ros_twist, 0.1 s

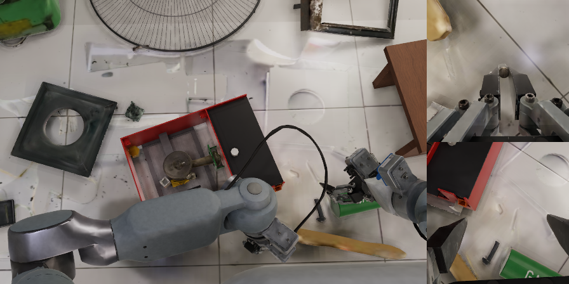R 333 -207 213, 43 36 -83, 67 -75 2, 84. L 186 -64 81, -17 -19 -97, -75 66 0, 10. Camera 105 62 1183, 30 -1 -96, -2 -100 0

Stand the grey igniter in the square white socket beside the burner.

right_twist: {linear: {x: 0.000, y: 0.000, z: 0.000}, angular: {x: 0.00, y: 0.00, z: 0.00}}
right_gripper: {position: 0.084}
left_twist: {linear: {x: 0.063, y: 0.110, z: 0.101}, angular: {x: -0.02, y: 0.00, z: 0.67}}
left_gripper: {position: 0.000}
